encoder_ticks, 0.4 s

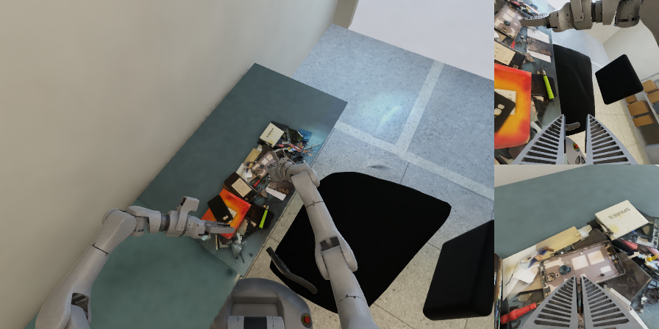R joints -4 -6 -26 -53 6 -55 21, 762 -72 52, 55 29 -79, 48 -87 1, 5. L joints 31 71 24 -108 -89 60 -31, 425 99 185, 10 -83 -55, -53 -52 67, 31. Camera 73 11 1279, 50 2 -87, 1 -100 -1
2004,1981,1749,1439,2112,1427,2286,5,2402,2859,2323,821,1038,2734,1697,31

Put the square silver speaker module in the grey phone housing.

2028,2069,1832,1529,2127,1444,2136,3,2402,2859,2323,821,1038,2734,1697,32
